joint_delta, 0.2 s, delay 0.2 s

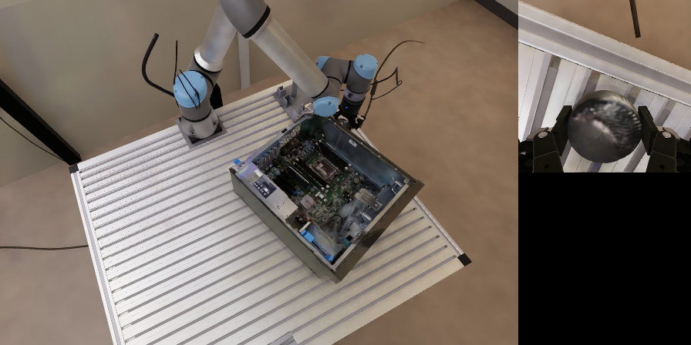R joints 137 -64 107 -134 -90 117, 295 509 19, 0 0 -100, 94 34 0, 66. Camera 769 -145 997, -41 22 -89, 48 88 0

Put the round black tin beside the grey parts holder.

R499504503494500494460
